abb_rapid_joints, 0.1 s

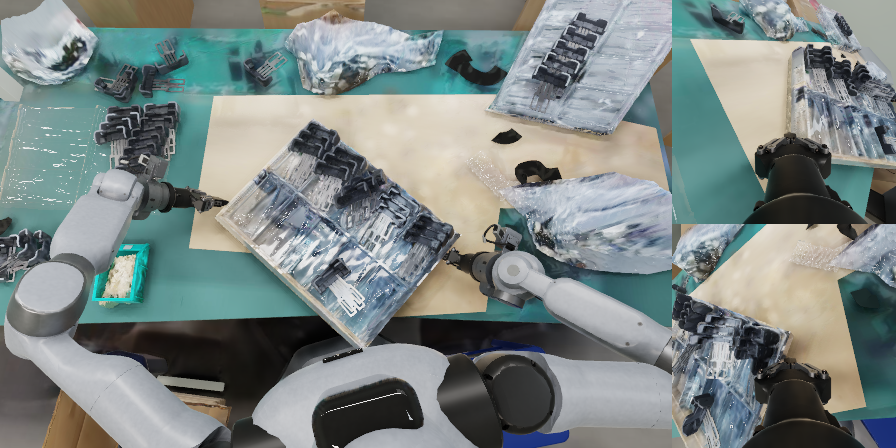R joints -148 17 76 133 131 -9 34, 272 -324 38, 39 15 -91, -55 -76 -35, 0. L joints 151 53 -74 -56 -93 20 52, 574 176 34, 1 -64 -77, -72 -54 44, 0. Camera 107 11 1148, 28 -8 -96, -28 -96 0
T_ROB_R: MoveAbsJ [-147.7,17.3,76.4,132.7,131.2,-8.7,33.9], vmax, fine, tool0;
T_ROB_R: g_MoveTo 0.0;
T_ROB_L: MoveAbsJ [151.0,53.5,-74.2,-55.5,-93.0,19.8,52.5], vmax, fine, tool0;
T_ROB_L: g_MoveTo 0.0;

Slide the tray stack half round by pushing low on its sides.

T_ROB_R: MoveAbsJ [-147.1,15.7,76.4,132.0,129.1,-7.4,34.1], vmax, fine, tool0;
T_ROB_L: MoveAbsJ [149.0,49.7,-74.1,-63.2,-93.7,20.2,47.2], vmax, fine, tool0;
T_ROB_L: g_MoveTo 0.5;
